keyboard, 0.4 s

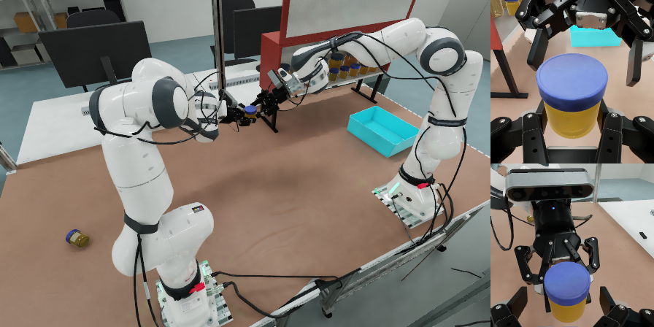R 40 622 997, -84 51 -20, -23 0 97, 88. L 30 657 1000, 83 37 42, 45 0 -89, 53. Camera 950, 0 69 73, 100 -1 0

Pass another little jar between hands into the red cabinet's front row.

R> a5 s1 L> x41
